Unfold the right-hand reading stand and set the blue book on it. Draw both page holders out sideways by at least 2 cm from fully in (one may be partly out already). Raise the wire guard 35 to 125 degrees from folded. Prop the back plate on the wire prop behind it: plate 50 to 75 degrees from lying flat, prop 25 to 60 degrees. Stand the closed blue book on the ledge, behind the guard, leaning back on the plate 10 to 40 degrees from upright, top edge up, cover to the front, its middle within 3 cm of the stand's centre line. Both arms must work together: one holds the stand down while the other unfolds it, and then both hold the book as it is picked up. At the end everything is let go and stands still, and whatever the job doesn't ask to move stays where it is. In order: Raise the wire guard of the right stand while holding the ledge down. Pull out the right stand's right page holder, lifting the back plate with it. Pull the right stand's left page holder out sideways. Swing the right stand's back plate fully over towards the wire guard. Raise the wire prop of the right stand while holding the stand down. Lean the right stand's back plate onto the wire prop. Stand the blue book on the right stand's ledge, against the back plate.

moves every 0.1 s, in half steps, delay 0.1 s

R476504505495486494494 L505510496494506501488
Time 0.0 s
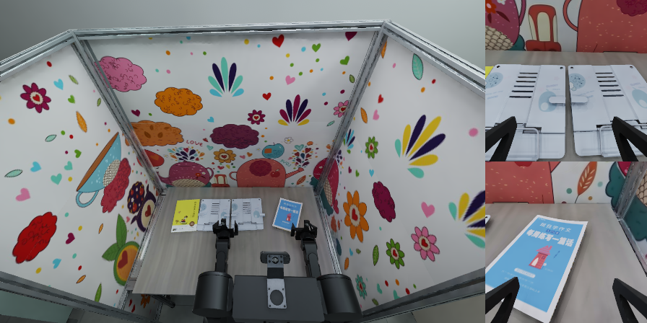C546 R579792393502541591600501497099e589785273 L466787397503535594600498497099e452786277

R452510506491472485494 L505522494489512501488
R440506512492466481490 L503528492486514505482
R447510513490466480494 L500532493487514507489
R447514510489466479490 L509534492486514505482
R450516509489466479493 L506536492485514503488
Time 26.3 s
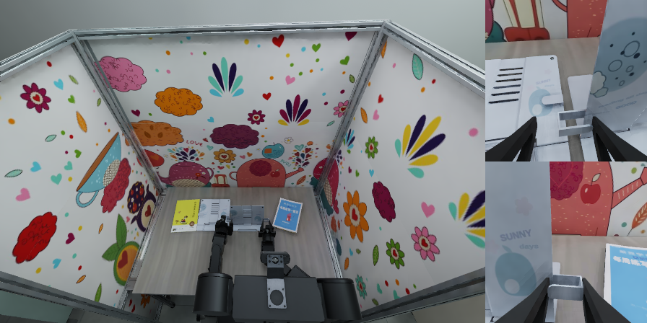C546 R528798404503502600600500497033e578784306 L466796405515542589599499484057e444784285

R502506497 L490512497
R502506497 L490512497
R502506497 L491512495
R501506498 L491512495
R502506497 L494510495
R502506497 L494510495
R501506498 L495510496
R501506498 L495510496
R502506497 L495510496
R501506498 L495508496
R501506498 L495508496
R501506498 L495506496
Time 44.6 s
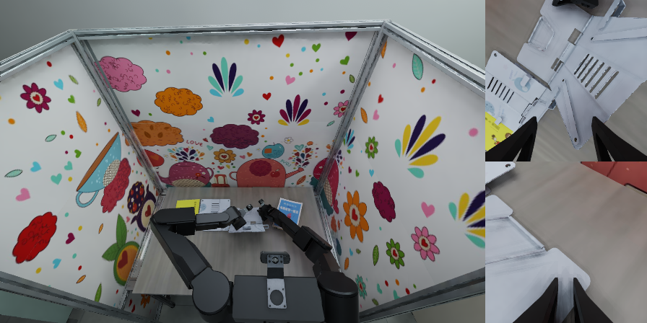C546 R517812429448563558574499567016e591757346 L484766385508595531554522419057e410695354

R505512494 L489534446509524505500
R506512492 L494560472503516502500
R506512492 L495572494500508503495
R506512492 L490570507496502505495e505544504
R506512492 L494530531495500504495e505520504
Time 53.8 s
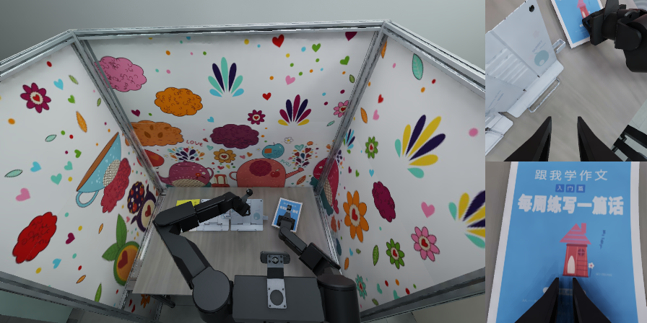C546 R560809406518583552594500467014e599769328 L499757393545589505565472429026e410698354

R458524433494494501500
R455526427493494502500
R454524422493494502500
R452524418490494503500
R452526418490494503500
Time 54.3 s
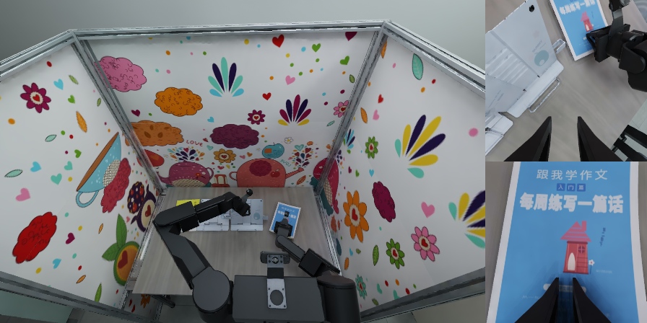C546 R555809395518582554594501467014e598772324 L499757393545589505565472429026e410698354

R454526419492496501500e477530455
R453526416490496503500e472534448
R452526415489496504500
R459526415489496501500
R459526415490496503500e476530443
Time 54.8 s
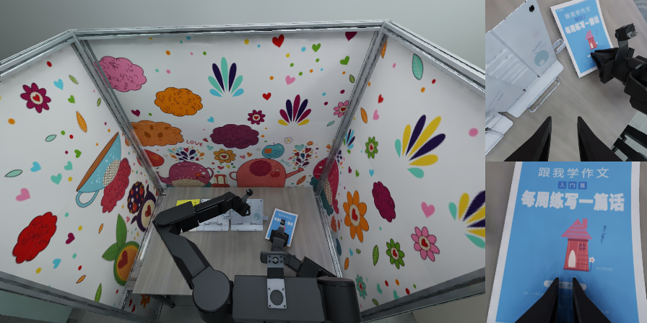C546 R547809383518582554594501467014e593777317 L499757393545589505565472429026e410698354

R459526415490496503500e468536427
R457526414488498506500
R462526418488498503500
R463528416487496500500e462528418
R460528414489496501500e453532401
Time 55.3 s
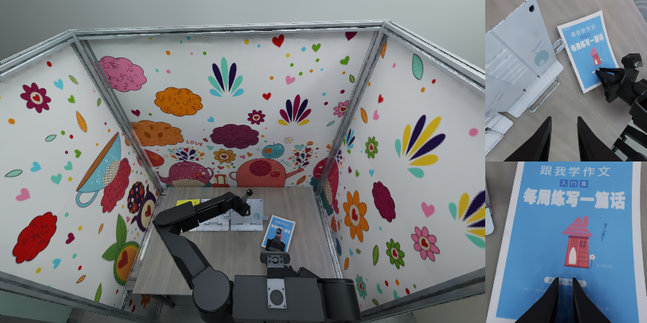C546 R540809370518582555595501468014e587782306 L499757393545589505565472429026e410698354

R461528410486502505500
R466528416486498502500
R471528420487498500500e461512407
R469526418487498500500e454512396
R469526416486502505500
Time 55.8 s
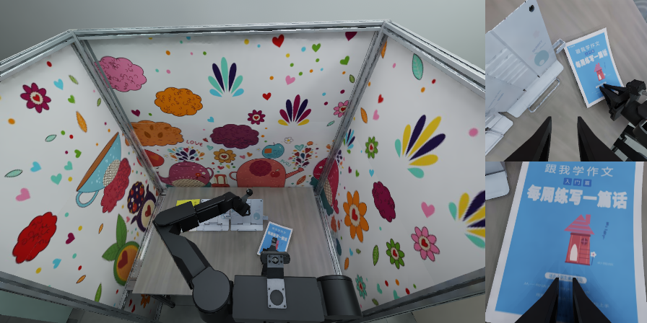C546 R533809358518581556595500470014e579787290 L499757393545589505565472429026e410698354

R478522433487498500500
R500500500500500500500
R500500500500500500500
R504500511
R511502511
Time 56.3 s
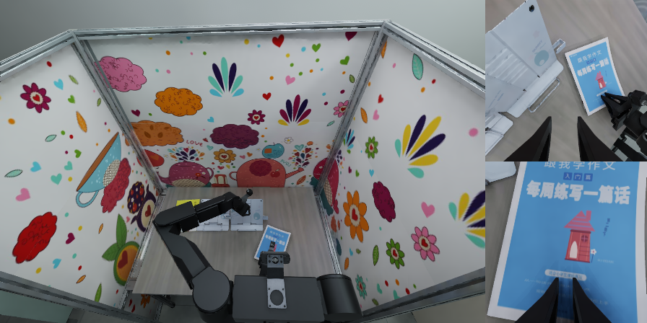C546 R529809352515583553595503468014e574788283 L499757393545589505565472429026e410698354

R511502511
R511502511
R512512501
R512522494500498497500
R515522481498492496500
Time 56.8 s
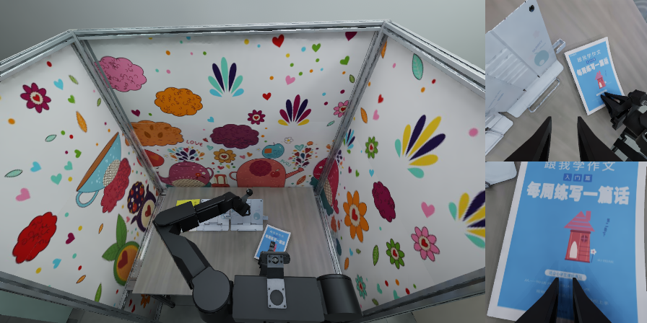C546 R529809353515582555595504468014e574788282 L499757393545589505565472429026e410698354

R521524466496490495500e529498462
R525524454495490494500e532496449
R527526442491494498500
R529524449491492495500
R533522450492490494500
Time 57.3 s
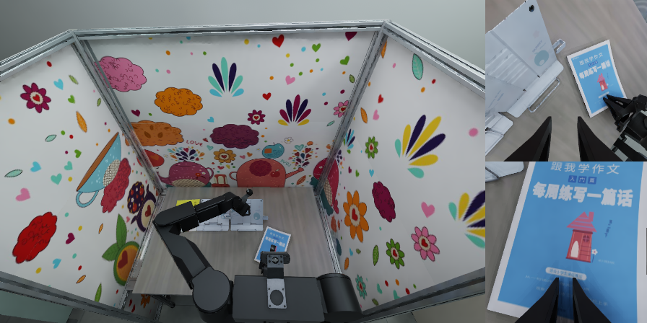C546 R529809348510581558597506475014e577787277 L499757393545589505565472429026e410698354

R528524461493494492500
R524524473492498494500e520496477
R518498486492500494500
R516472492492500494500
R522462504497502508500 L499524482493492492500
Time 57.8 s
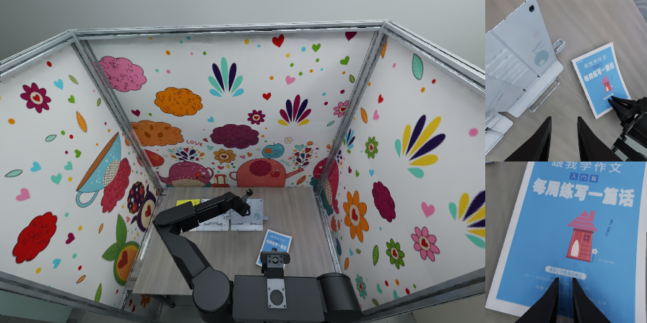C546 R531809343511583555598501479014e580787273 L499757393545589505565472429026e410699354

R530454520504504521500e519496485 L497548465484484485500
R532456524508502516500e519496482 L494550455480488487500
R549472515505506519505 L496546456483488487500
R550482513502502527505 L503546454483484482500
R564478519506504515500 L499546456484488485500
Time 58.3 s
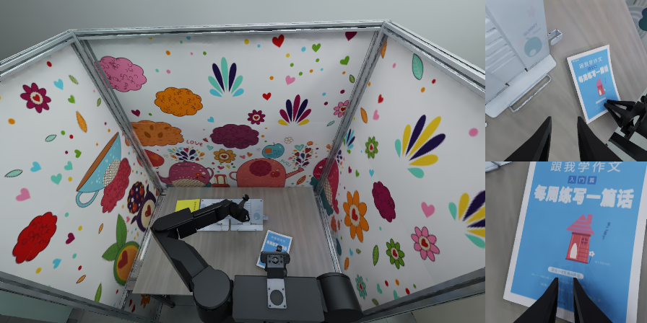C546 R533806343495586550596518479016e584786270 L498767387554584502569457441026e406706350

R560474524509504517500 L497546455483488487500
R548476519506502528500 L499544459483482482500
R558474520508504516500 L499540459484488485500e482544468
R561476516506504515505 L499550456483488487500e484548468
R546478515505502524505 L506546462485484481500
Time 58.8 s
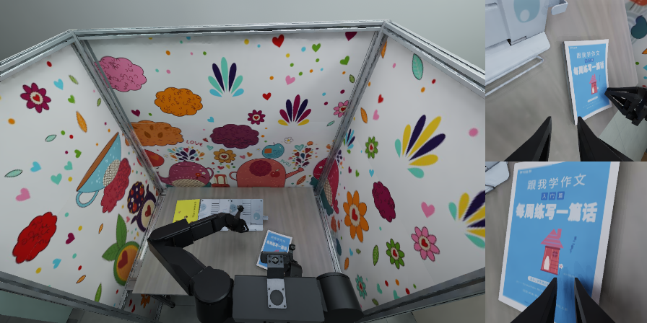C546 R543804345478584550590537477019e599782267 L497779377564577499569442458026e402716343

R558478517506504515500 L501546463483486487500
R559480518505504516500 L506554469485488491500
R552478517505502524500 L521554479489486489500
R561482516505506514500 L520554477487490490500
R559484515505506514506 L536546482489496494500
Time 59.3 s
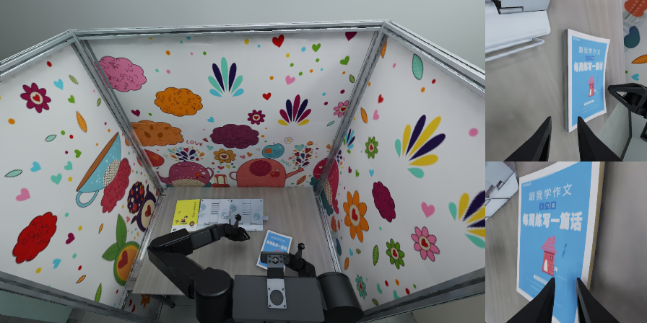C546 R551803347459577549579557476022e606777260 L499791370572569500566431472026e401725338

R546484515503502520506 L542538497
R556492515503504512500 L546536495e534544511
R545498514 L528526494e520534503
R530506510500502500500 L522522497
R519506512502500501500 L522514507
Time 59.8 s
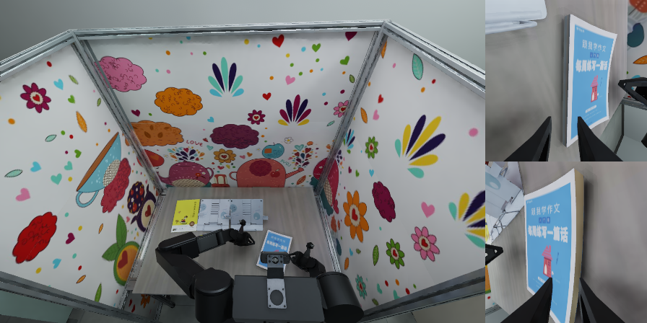C546 R557801349448570550569569475027e609774254 L506799367574568498565428476026e406734339

R522508514 L528514506
R519506512503502500500 L524514501
R516502512 L520516500
R517502511501500498500 L518516499
R514502511502500501500 L521514499
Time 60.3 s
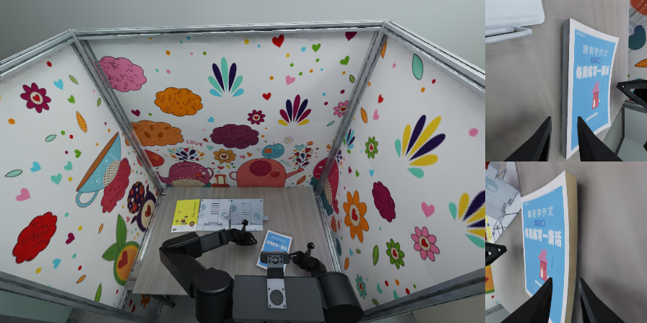C546 R558804350446568549566571475027e610773254 L509801369574567499565428475026e409736341

R515502514 L518514499
R516500512 L516512499
R511494511 L511508499
R511490511 L508506499
R511490511 L508504499
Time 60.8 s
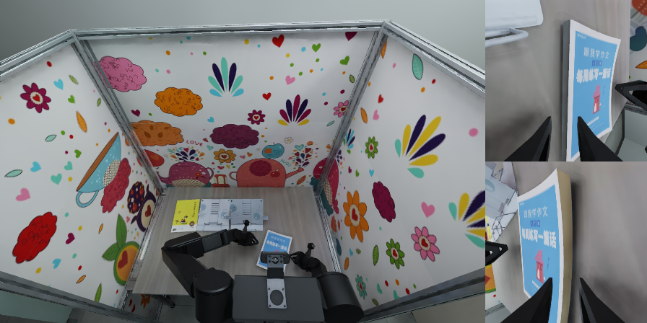C546 R559805350445568549565571474027e610773254 L511803369574567499565428475026e411738341

R510490510 L508504499
R510490510 L510504497
R510492507 L507504498
R507494508 L502504497
R505494506
R502496504
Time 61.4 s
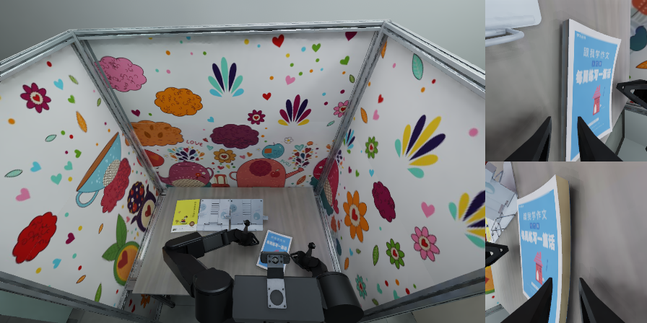C546 R560805351446568549566571475027e610773254 L512803369574567499565428475026e412738342

hold
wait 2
R482508507500502503500 L520512497
R469516511499504504500 L537522498501502498500
R468514508 L533518493
R466518502496502505500 L518516496
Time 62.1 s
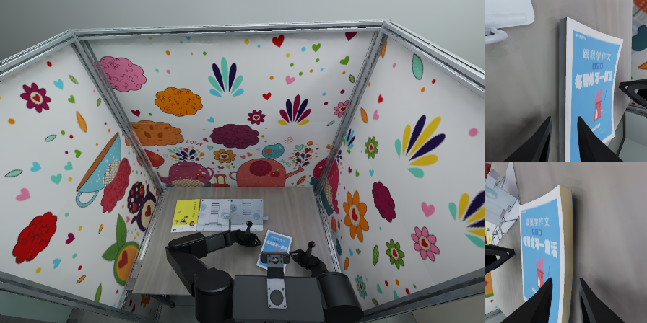C546 R559805353447567552566571475027e609774255 L516806368574567499564428474026e415741343

R474520500 L513518500
R474520500 L513520500
R476520499 L512516494
R481516498 L503508500
R484510498 L498504503
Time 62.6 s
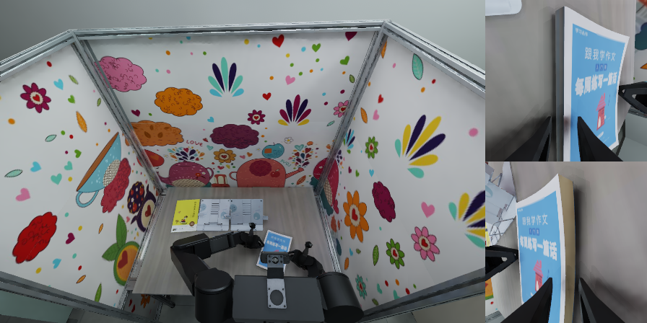C546 R557808354447567551565571474027e607776257 L520809367574567499564428474026e419744344

R480506500 L506500499
R475506503 L510498497
R469504504 L515498494
R470506502 L513498493
R470506502 L515496491
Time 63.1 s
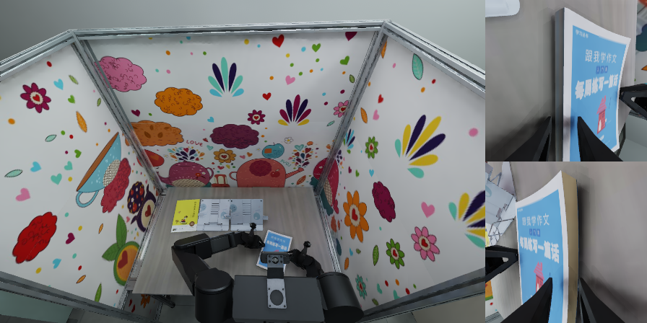C546 R555808354447568551565571474027e606777258 L521810368574567499565428475026e420745344

R472506504 L515496491
R477506500499500504496 L510498493500504500491
R482508497 L509498492500504497491
R484510495498500506491 L508498493500504497489e502508494
R485510493496500505493 L507498490500504497493
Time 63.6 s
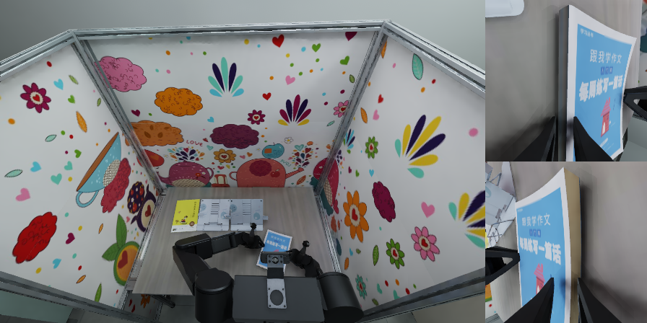C546 R554809355448568552566571474023e605777259 L521811368573568500566429474017e420745344

R483508492 L509498489497502498495
R480506493 L509496489
R480506493 L510496490
R480506493 L510496490498502496506
R482504494 L510496490
R482504497 L510496487
R484504495 L510496487
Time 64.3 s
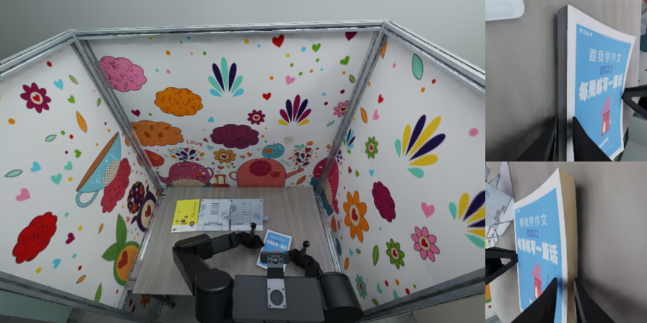C546 R554810356448568552566571474018e604777258 L521811368573568500566429474016e420746344

R484504495 L509496489
R482504494 L509496489
R482504497 L509496489
R482502497 L509498489
R482504494 L509498489
R482504494 L510496487
R482504494 L510496487
R481492495499498504500 L510486487
R479480494502498504500 L511474486500502497500
R479460491509498502500 L513452483508502493500
R477442490516498499500 L513434480513504490500
R476450495513498500500 L513442480509506489500
R478468499508498503500 L517460485505506491500
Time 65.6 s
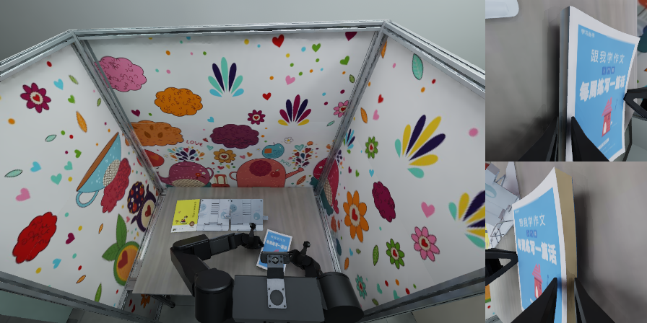C546 R554806354450567554567570475018e604777257 L520808367573568503566431472013e418745343

R480482500505496504500 L517472491503506492500
R482482501505498504500 L517472491503506492500
R482484501505498504500 L517472491500504493500
R482482501505498504500 L517472491500504493500
R483486499 L519474492500504493500
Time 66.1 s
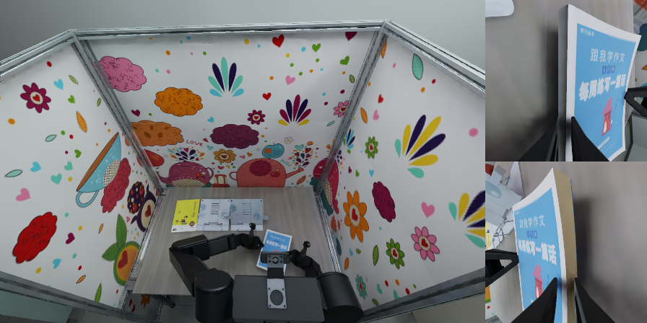C546 R554804354450567555567570476018e604777256 L520807366573568504566431471013e417744342

R483486499 L519476492500504493500
R483488499 L519476492500504493500
R483488499 L519476492500504493500
R483488499 L517476491500504493500
R483488499 L517476491500504493500
R483488499 L517476491500506493500
R483488499 L517476491500506493500
R483488499 L519476492502504494500
R483488499 L519476492502504494500
R483488499 L519476492500504493500
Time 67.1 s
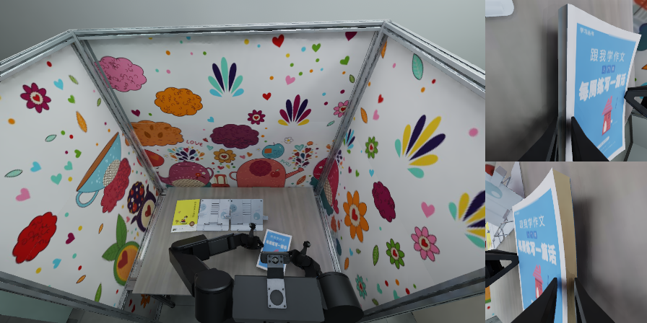C546 R554804354450567555567570476018e604777256 L520807366573568504566430471013e417744342

R481456498513496500500 L517444491510504490500
R478424499521496496500 L513412490520504487500
R462410526530488498500 L494396511529498485500
R449418554537480498500 L480400533535492484500
R445430574538476496500 L471412541535488487500
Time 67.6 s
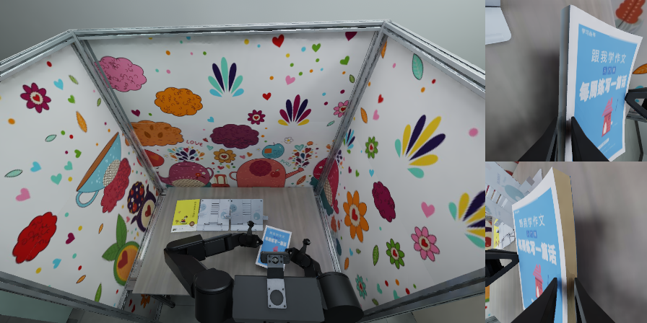C546 R551793357450561562571570488018e604777258 L517796369575564516565433464013e412740340

R448442574534476496500 L475418536533488487500e463484469
R451452571530478493500 L476422532533488487500e467488467
R452454569532478492500 L476426527532486484500
R454462560530478493500 L478434519530490488500
R456466554528480494500 L483440512527492488500
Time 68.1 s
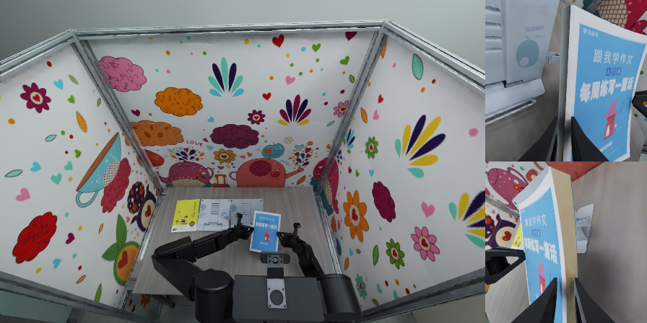C546 R541779374442545568573566519018e604780276 L506783382573552545568441457013e403735333

R469480537518486493500 L498452503520498490500
R466480537520488493500 L496454505520500490500
R457476543528486494500 L489448514529496489500
R460484532518486496500 L493458510522498491500
R457488530518490496500 L490464513522500491500
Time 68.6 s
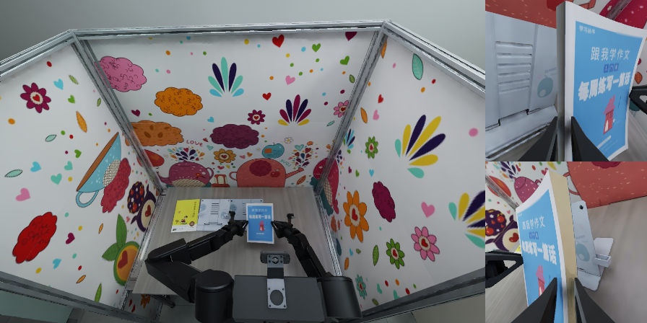C546 R533770387436530571573554543018e604780292 L497774390569536563571449451013e398732328

R448484535528490496500 L482464524532498492500
R432484539530488498500 L468468536535498494500
R432484539530490500500 L466476537532500497500
R447496517516492502500 L483486522518500496500e497506490
R451504511513494500500 L485490519515500497500e499510492
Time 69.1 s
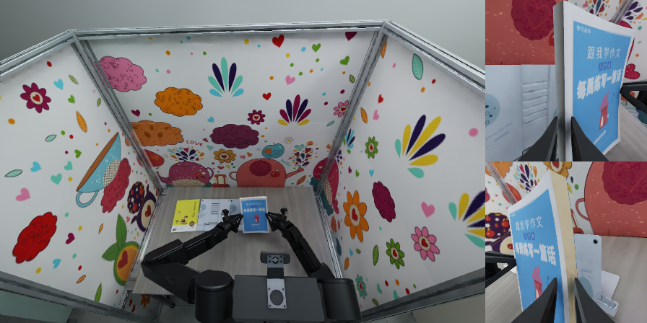C546 R525766398434515574573539557018e602779302 L489768397568517571571461441013e395731326

R452498513520494500500 L487484517521502496500
R449498517517494501500 L485484523520502497500
R460498507509494502500 L495486514514502498500
R463500502509494502500 L497486510511502499500
R465496503512494501500 L498484509512504497500
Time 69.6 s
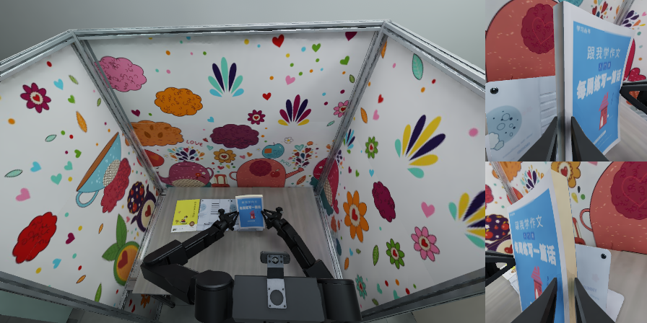C546 R520765402434505575573531562018e598779306 L484768401568507573571468437013e395732324

R461498505510494500500 L496486512512504497500
R462496504509496502500 L497484513512502497500
R463498502509496502500 L499484512511502499500
R466496502509494502500 L501482511511502499500
R468496503507494500500 L501482511512502497500
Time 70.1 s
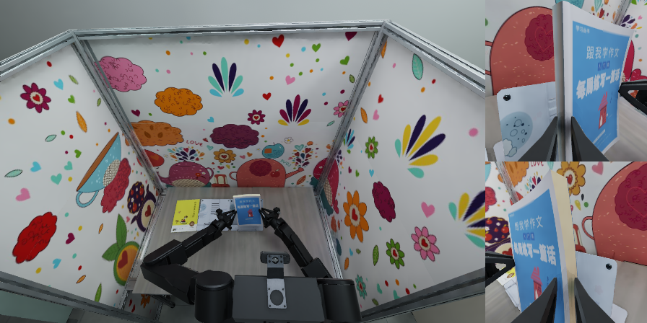C546 R517765404434499575572525564018e596779309 L481768404568502573571474435013e395732324

R472496501506496499500 L507480508508504496500
R475496496 L511482506505504496500
R480496493 L515480504505504496500
R480496493 L515480504
R480494493 L515480504
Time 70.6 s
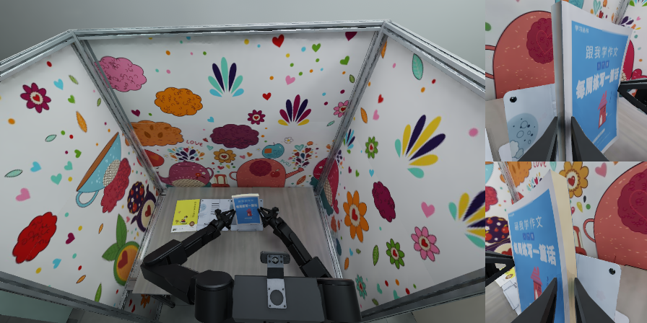C546 R515765405434498575572523565018e595779310 L479768405568500573571476434013e395732324

R480496493 L516480505
R482496494 L516480502
R482496494 L516480502
R482496494 L516480502
R482496494 L517480501
R482496494 L517480501
R482496494 L517482501
R482496494 L517480501
R480516500492500507500 L515498514496508502500
R478538506486506512500 L513512525490512507500
R476550505486506512500 L511522529489510504500
R478554499487502507500 L515528519490508500500
R484552495489498504500 L521536506491506498500
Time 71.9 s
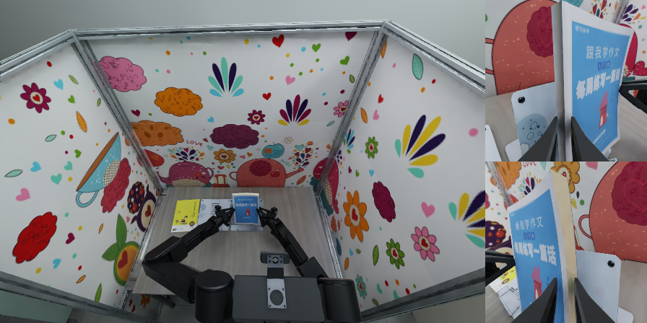C546 R514771408438498578574530560018e592780310 L478772409572507569569476432013e396731327

R486544495492498504500 L522530501495504496500
R485530493495498504500 L520518500
R483524492493496502500 L518516499496502495500
R482520494493496502500 L518518496495502496500
R482518494495496504500 L518518496495504496500
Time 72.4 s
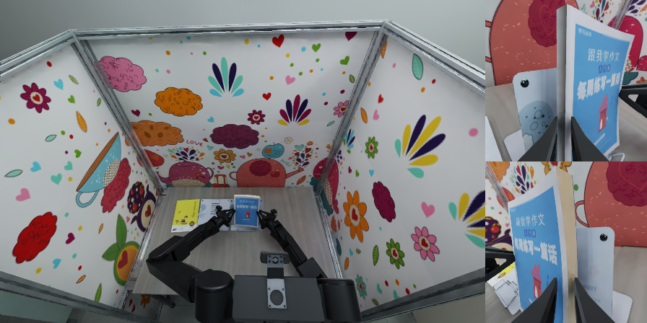C546 R515779409438502578574533558018e591781309 L478778411572510569569473432013e399733329

R482514494496496505500 L518516493495504496500
R484512495496496502500 L516516495494502498500
R484510495495498504500 L518514496492502497500
R482510497495498504500 L518516499494504495500
R482506497 L517512498495504496500
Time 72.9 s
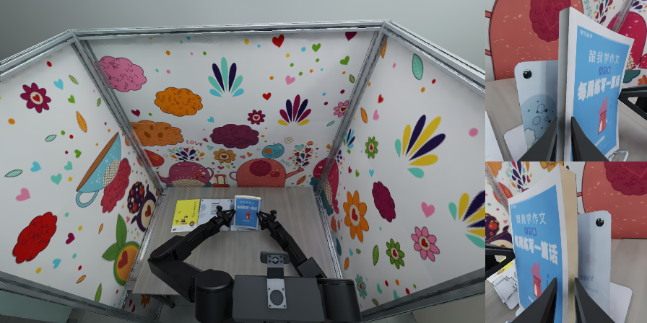C546 R515783409438505578574535557018e591781309 L478781412572512568568471433013e400735330

R484502495 L519508495
R485500496 L520500493e507512498
R485500496 L520500493
R485498496 L522500491499502494500
R485498496 L520498493
